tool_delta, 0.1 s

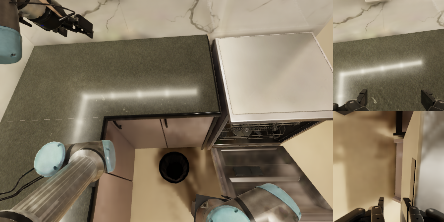R 442 1219 -186, 17 62 76, -1 -77 63, 34. L -316 382 481, 6 89 46, 99 1 -15, 88. Camera 1662, -6 89 44, 100 7 0

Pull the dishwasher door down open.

R501476505500500500501
